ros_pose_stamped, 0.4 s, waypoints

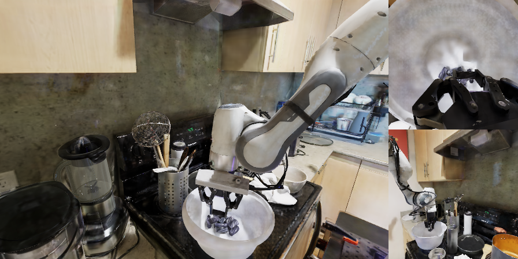R 474 236 107, -2 1 -100, 89 46 -1, 39. Camera 192 677 548, 64 -71 -31, -74 -68 3
pose: {position: {x: 0.4740, y: 0.2362, z: 0.1070}, orientation: {x: -0.518, y: -0.855, z: 0.001, w: 0.009}}
gripper: {position: 0.0387}

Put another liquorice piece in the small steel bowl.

pose: {position: {x: 0.4352, y: 0.1073, z: 0.1867}, orientation: {x: -0.617, y: -0.786, z: -0.047, w: 0.004}}
gripper: {position: 0.0002}
